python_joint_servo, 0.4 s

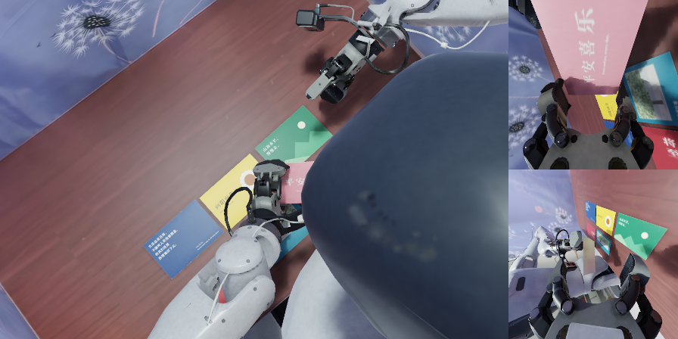R joints -20 -17 -6 -95 51 -17 54, 320 -188 153, -2 89 -45, -1 -45 -89, 102. L joints 48 -48 -3 -124 102 -19 -37, 249 -32 102, 34 -63 -70, -70 33 -64, 87. Camera 171 98 1064, 13 -12 -98, -67 -74 0
right.servo_j([-0.350, -0.290, -0.110, -1.655, 0.895, -0.295, 0.935])
right.gripper.move(0.102)
left.servo_j([0.835, -0.843, -0.048, -2.157, 1.782, -0.338, -0.651])
left.gripper.move(0.087)

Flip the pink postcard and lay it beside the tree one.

right.servo_j([-0.292, -0.242, -0.097, -1.716, 0.809, -0.165, 0.933])
left.servo_j([0.911, -1.090, -0.111, -2.107, 1.493, -0.384, -1.121])
left.gripper.move(0.076)
